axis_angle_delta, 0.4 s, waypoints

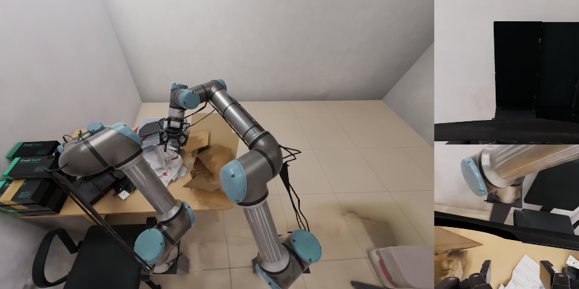R 404 267 304, -56 18 -81, -4 97 24, 60. L 403 909 224, -40 92 0, 0 0 -100, 47. Camera -120 53 987, 64 -1 -77, -1 -100 1

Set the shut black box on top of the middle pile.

right position: 0.0 0.0 0.0; rotation: 0.15 -0.06 -0.99 0.5; gripper: 6.0
left position: 0.0 -0.1 -0.2; rotation: -0.46 -0.27 -0.84 0.9; gripper: 6.6
